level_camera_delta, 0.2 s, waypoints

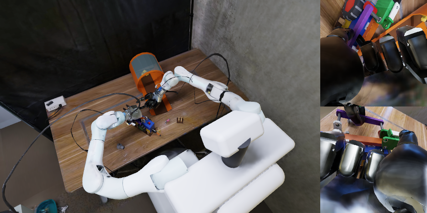R -145 1073 720, -97 12 -22, -17 -96 23, 45, tips 32 -130 246, 35 -186 246, 32 -137 143, 51 -142 133, 63 -143 118. L -168 1098 619, -25 94 24, 61 -4 79, 6, tips -37 157 230, -37 170 229, -17 148 143, 1 156 132, 19 160 122. Camera 1249, 0 83 55, 100 0 0

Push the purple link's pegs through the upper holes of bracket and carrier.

R500500500500500500503t500500500i500500500m500500500 L506501505500496500494t500500500l500500500
